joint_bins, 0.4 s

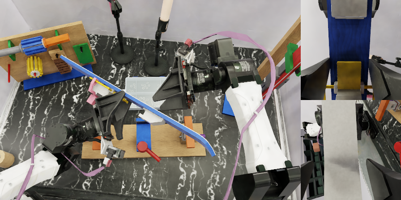R joints 14 111 115 -72 -74 17, 314 -53 332, -14 96 -26, 13 -24 -96, 88. L joints -30 80 30 67 33 82, 314 47 307, 41 -87 26, 13 -22 -97, 62. Camera 57 -41 893, 41 3 -91, 10 -100 1

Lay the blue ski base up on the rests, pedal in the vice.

140 116 98 186 132 167 247 128 128 128 128 128 128 60
